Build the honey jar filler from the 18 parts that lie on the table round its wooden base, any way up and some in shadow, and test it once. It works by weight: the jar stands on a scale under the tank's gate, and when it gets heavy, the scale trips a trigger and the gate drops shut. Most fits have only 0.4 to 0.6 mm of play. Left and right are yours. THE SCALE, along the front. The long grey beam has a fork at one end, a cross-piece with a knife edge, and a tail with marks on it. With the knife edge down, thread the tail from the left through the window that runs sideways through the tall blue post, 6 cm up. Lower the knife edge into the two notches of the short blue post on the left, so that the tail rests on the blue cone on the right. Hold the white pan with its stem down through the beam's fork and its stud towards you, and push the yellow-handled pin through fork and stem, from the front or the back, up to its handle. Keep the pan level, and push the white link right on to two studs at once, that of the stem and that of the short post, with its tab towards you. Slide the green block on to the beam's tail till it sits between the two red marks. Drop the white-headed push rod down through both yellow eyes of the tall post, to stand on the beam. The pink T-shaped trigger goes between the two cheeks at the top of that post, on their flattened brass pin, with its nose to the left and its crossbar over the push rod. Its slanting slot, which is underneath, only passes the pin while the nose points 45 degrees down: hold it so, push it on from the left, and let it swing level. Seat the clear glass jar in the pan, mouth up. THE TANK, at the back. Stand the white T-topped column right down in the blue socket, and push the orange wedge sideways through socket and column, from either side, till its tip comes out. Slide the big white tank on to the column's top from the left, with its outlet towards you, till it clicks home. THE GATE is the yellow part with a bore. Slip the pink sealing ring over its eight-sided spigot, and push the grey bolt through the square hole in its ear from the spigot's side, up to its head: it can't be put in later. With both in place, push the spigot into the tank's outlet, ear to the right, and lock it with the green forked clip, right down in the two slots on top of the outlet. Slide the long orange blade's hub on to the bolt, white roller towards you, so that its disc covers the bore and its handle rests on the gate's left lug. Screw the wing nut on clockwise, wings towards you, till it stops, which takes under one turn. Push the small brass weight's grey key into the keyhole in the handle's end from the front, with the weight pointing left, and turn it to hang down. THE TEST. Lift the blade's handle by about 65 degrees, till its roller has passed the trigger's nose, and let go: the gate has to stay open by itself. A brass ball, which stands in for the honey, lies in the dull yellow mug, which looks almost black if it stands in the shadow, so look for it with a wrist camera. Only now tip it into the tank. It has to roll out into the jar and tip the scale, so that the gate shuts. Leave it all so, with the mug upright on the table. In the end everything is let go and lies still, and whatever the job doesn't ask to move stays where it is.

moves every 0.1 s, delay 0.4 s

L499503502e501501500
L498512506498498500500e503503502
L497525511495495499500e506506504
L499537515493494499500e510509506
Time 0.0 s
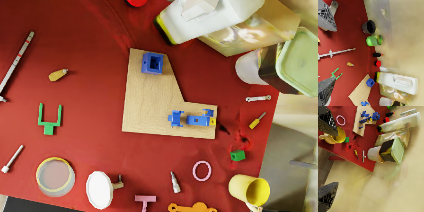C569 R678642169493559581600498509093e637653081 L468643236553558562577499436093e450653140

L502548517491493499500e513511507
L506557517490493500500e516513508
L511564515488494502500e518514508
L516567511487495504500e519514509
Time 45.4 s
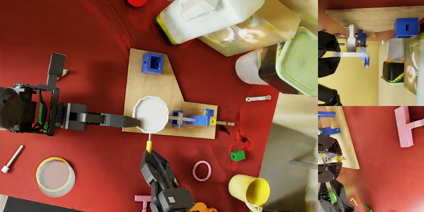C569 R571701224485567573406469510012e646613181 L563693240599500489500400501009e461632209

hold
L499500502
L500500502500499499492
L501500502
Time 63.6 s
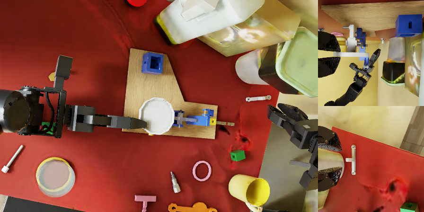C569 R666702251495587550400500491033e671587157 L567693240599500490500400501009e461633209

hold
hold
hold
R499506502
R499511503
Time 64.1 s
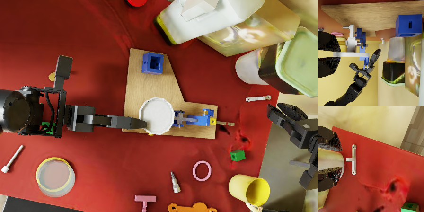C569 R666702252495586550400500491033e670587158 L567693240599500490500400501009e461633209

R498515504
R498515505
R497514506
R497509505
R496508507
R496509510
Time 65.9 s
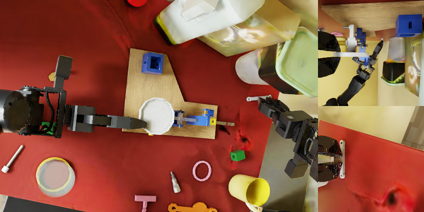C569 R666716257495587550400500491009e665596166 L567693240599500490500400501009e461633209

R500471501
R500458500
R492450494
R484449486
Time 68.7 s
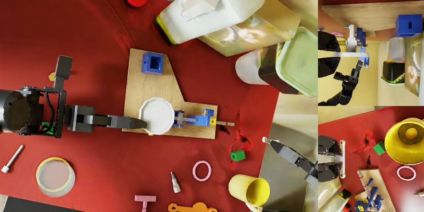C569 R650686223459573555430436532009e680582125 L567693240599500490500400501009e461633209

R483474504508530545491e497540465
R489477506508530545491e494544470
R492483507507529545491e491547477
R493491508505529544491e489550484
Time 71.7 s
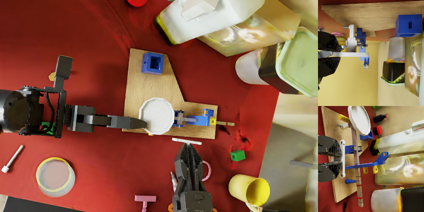C569 R592704228509543590598514484009e658649129 L567693240599500490500400501009e461633209

R497503504499498497491e498496512
hold
hold
hold
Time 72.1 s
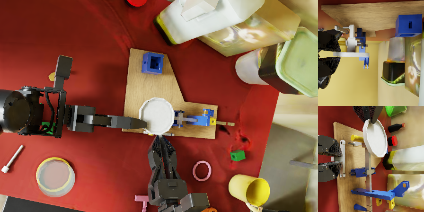C569 R582712233505550586599508489009e653648146 L567693240599500490500400501009e461633209

hold
R500500501
R501499502
R501498502
R501498502
R501498502
R501498502
R501497502
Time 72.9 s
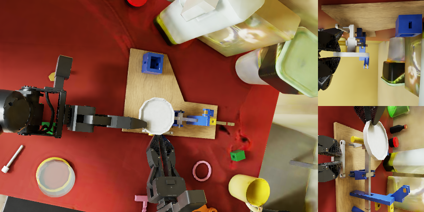C569 R582712233506550586599507490010e652647148 L567693240599500490500400501009e461633209

R501497502
R502498503
R502499504
R502498505
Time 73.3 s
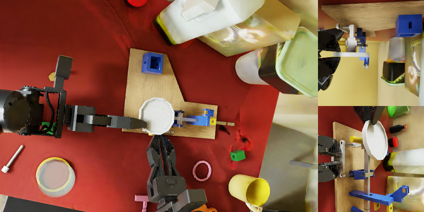C569 R582712233505550586599507490010e653647148 L567693240599500490500400501009e461633209

R502498505
R502497505
R502497506e499503497
R502497506e499503497
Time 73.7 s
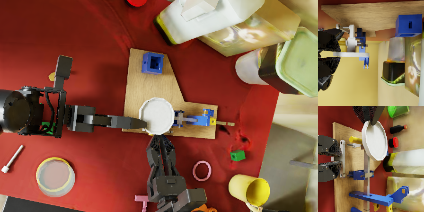C569 R582712234505551586599506490010e653647149 L567693240599500490500400501009e461633209

R503498505
R503499504
R503498505
R502498505
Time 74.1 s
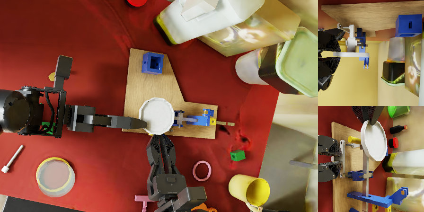C569 R582711235505551586599507490010e653647148 L567693240599500490500400501009e461633209

R502497505
R501497506
R501497507
R501496507
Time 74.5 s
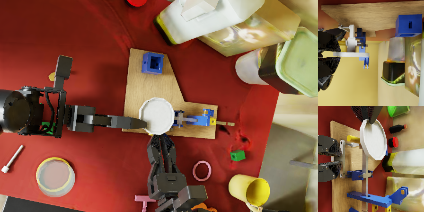C569 R582712235505551586599506490010e652647148 L567693240599500490500400501009e461633209

R500500500500500500491
hold
hold
hold
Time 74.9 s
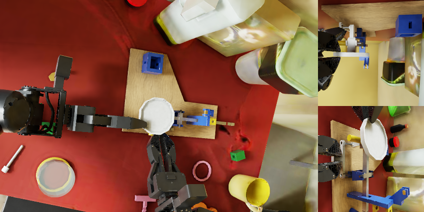C569 R582713235505551586599506490009e652647148 L567693240599500490500400501009e461633209

R501499502
R501499503
R501498504
R501498504
R501498504
R501497505
R501497506
R500500500
hold
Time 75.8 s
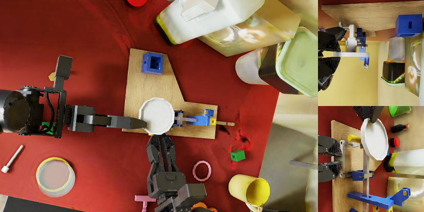C569 R582713235505552585599506490009e652648148 L567693240599500490500400500009e461633209

hold
hold
hold
hold
R500500499
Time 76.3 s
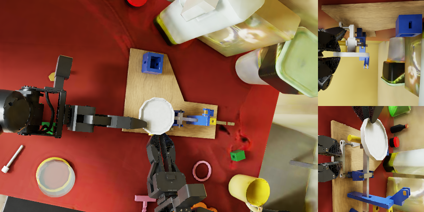C569 R582713235505551586599506490009e652648148 L567693240599500490500400500009e461633209

R500500498
R500500497
R500497497
R501495496500501501491
R502496498
R501499499
hold
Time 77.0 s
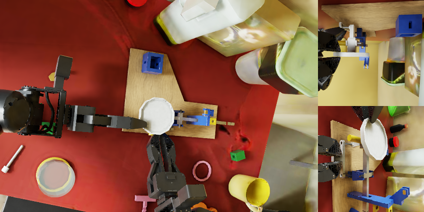C569 R582712235505551586599507490009e652648148 L567693240599500490500400500009e461633209

hold
R501499499499500500491
R502499499498499500491
R502498501
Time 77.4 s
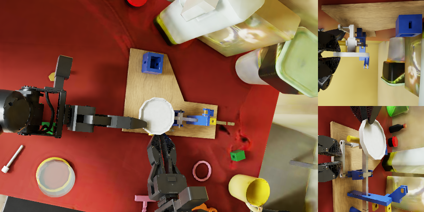C569 R582711234506551586599507489010e653647148 L567693240599500490500400500009e461633209

R501498504
R500499504
R500499504
R500498505
R499498505
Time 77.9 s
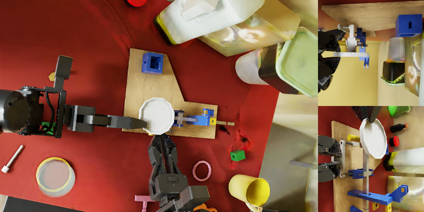C569 R583711234505553585599507490010e653647148 L567693240599500490500400500009e461633209

R500497505
R500498505
R500498505
R500498505
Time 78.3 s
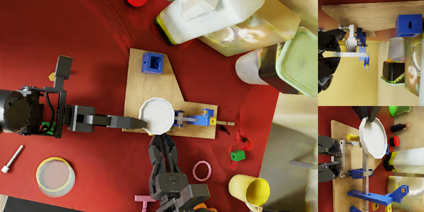C569 R583712235505553585599507490010e653647148 L567693240599500490500400500009e461633209

R500497506
R500500500
hold
hold
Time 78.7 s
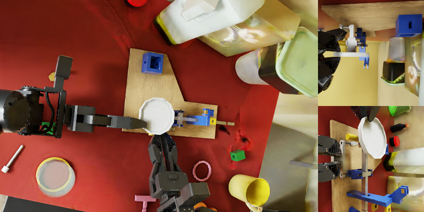C569 R583712235505553585599507490009e653647148 L567693240599500490500400500009e461633209

hold
hold
R500500502
R500500502
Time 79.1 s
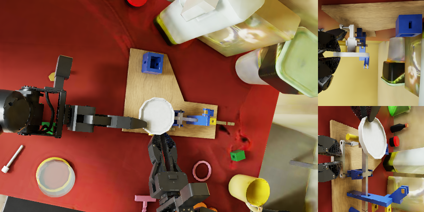C569 R583712235505552585599507490009e653647148 L567693240599500490500400500009e461633209

R500500503
R500500500
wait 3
R500500499
R500500498
R500500497
R500501497
R499502496
R499500496
R499497496
R499498497
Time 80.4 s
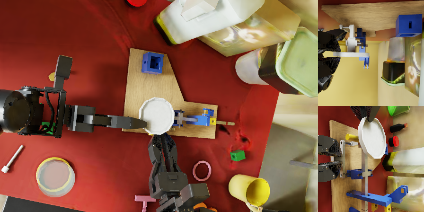C569 R583711235505552585599507490010e653647148 L567693240599500490500400500009e461633209

hold
R500501498
R500501498
R500501499
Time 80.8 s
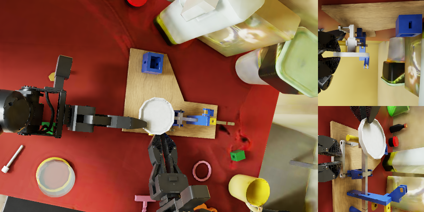C569 R582710234505552585599507490010e653647148 L567693240599500490500400500009e461633209

R500502499
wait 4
R499500500
hold
R499500501
R499500502
R499500503
R499499504
R499498504
R499498504
R498497505
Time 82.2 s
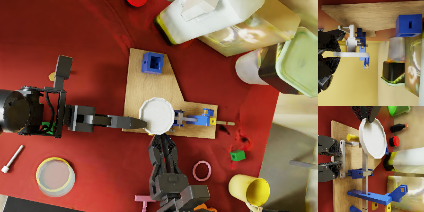C569 R583711234505552585599507490010e653647148 L567693240599500490500400500009e461633209

R499497505
R499497506
R499497506
R499496506
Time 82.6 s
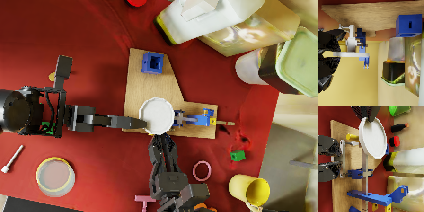C569 R583712235505553585599507490010e653646148 L567693240599500490500400500009e461633209

R499495507
R500495508
R500500500500500500491
R500500500
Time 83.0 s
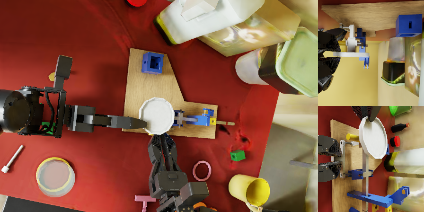C569 R583712235505553584599506490009e653646149 L567693240599500490500400500009e461633209

hold
hold
hold
R500499502
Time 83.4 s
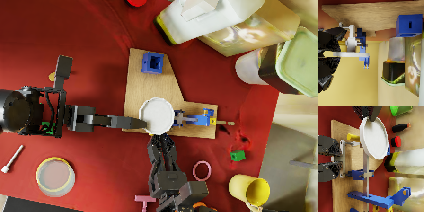C569 R582713235505553584599506491009e653647149 L567693240599500490500400501009e461633209

R500498503
R500498504
R500498504
R500500500
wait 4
R500500499
hold
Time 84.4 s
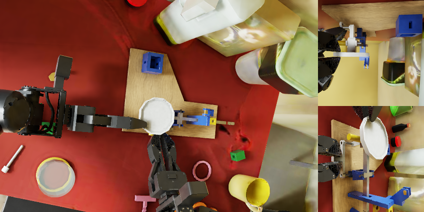C569 R582713235505553584599506490009e653647148 L567693240599500490500400501009e461633209

R500500498
R500500497
R500496497
R500492497502500501491
R499493499
R500499498
R500501498
hold
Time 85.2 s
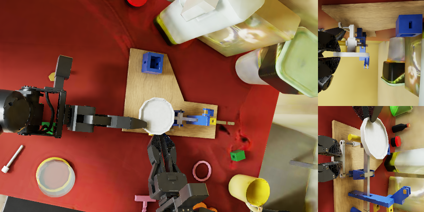C569 R582711235505552585599507490009e653647148 L567693240599500490500400501009e461633209

hold
hold
hold
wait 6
R500501500
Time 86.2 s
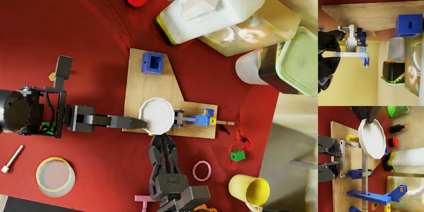C569 R582711234504552586599508490010e654647148 L567693240599500490500400501009e461633209

R500501501
R501501502
R501501503
R501500503
R500500503
R500499504
R500499505
R499499505
R499498505
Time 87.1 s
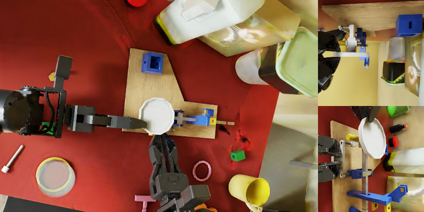C569 R583711235504552585599507490010e654646148 L567693240599500490500400501009e461633209

R499498505
R500497506
R500497507
R500496508
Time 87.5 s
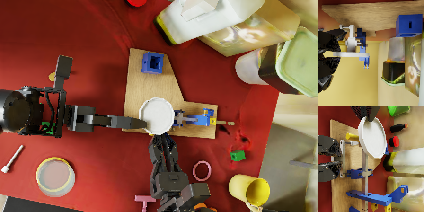C569 R583712235504552585599507490010e654646148 L567693240599500490500400501009e461633209

R500500500500500500491
R500500500
hold
hold
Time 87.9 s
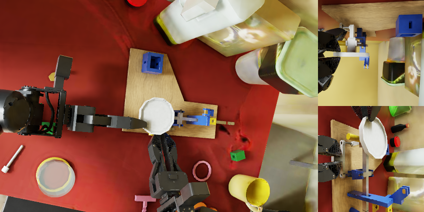C569 R583712235504553585599507491009e653646148 L567693240599500490500400500009e461633209

hold
R500499502
R501499503
R501499504
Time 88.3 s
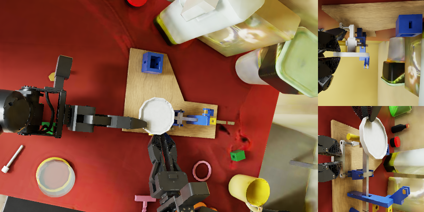C569 R583712235504553585599507491010e653646148 L567693240599500490500400500009e461633209

R501498504
R501497505
R500500500
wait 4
R500500500
R499500499
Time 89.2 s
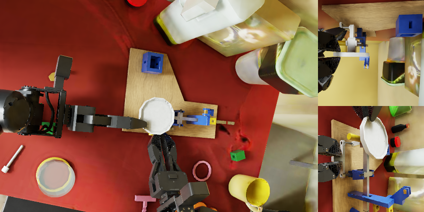C569 R583713235504553585599507491009e653647148 L567693240599500490500400500009e461633209

R499500498
R499500497
R500496497
R500493497
R501495499
R501498500
hold
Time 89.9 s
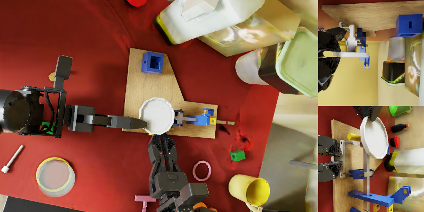C569 R582712234504553585599507491009e653647148 L567693240599500490500400500009e461633209

hold
hold
hold
R500500501
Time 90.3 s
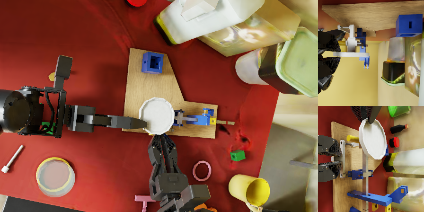C569 R583711234504553585599507491010e654646148 L567693240599500490500400500009e461633209

R500501502
R500500502
R499500503
R499500504
R499500504
R499499504
R498498505
R498498505
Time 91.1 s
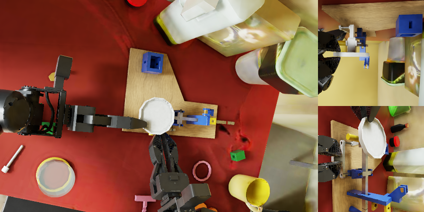C569 R583711235504553585599507491010e654646148 L567693240599500490500400500009e461633209

R499498505
R499497506
R500497507
R500500500500500500491
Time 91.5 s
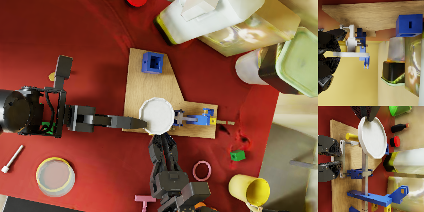C569 R583712235504553584599507491010e654646148 L567693240599500490500400500009e461633209

hold
hold
hold
hold
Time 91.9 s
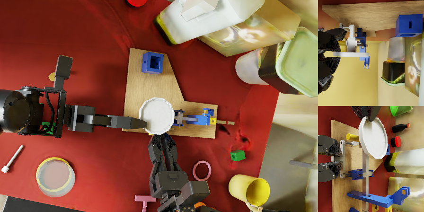C569 R583712235504554584599507491009e654646149 L567693240599500490500400500009e461633209

R500500502
R500500503
R500499504
R500499504
R500498505
R500498506
R500497507
R500500500
R500500500500500500491
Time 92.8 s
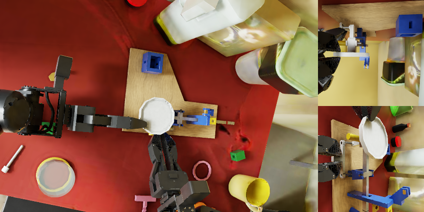C569 R583713235504554584599507491009e654646149 L567693240599500490500400500009e461633209

hold
hold
hold
R500500500
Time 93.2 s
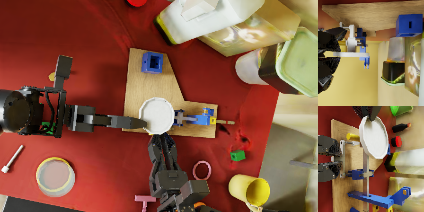C569 R583713235504554584599507491009e653646149 L567693240599500490500400500009e461633209

R500500499
R500500498
R500500497
R499497497501500500491
R498495497503500501491
R498498497
R499503496
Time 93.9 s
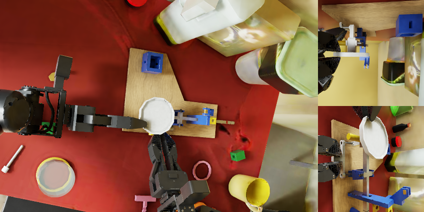C569 R583712235504554584599507491009e654646148 L567693240599500490500400500009e461633209

R499503496
R499503496
R499503497
R499502498
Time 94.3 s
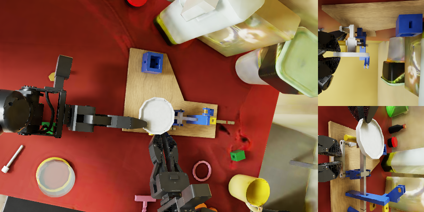C569 R583710236504551586599508490010e654646148 L567693240599500490500400500009e461633209

hold
hold
hold
hold
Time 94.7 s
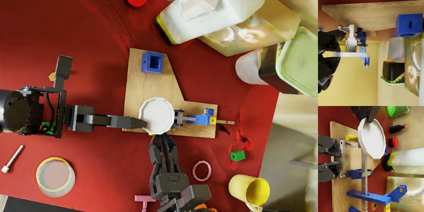C569 R582711235504552585599508491010e654646148 L567693240599500490500400500009e461633209

R500499500
R501498500
R501498500
R501499502
R501499503
R501499504
R501499504
R501498505
